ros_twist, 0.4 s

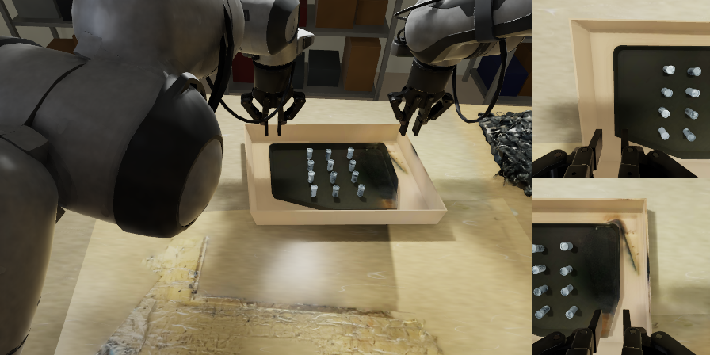R 675 -322 164, 0 2 -100, -4 -100 -2, 24. L 691 -19 165, 0 -1 -100, -4 -100 1, 23. Camera 14 34 706, 70 -4 -72, -6 -100 0

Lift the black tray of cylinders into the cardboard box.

right_twist: {linear: {x: 0.000, y: 0.000, z: 0.000}, angular: {x: 0.00, y: 0.00, z: 0.00}}
right_gripper: {position: 0.024}
left_twist: {linear: {x: 0.001, y: 0.000, z: 0.000}, angular: {x: 0.00, y: 0.00, z: 0.00}}
left_gripper: {position: 0.024}
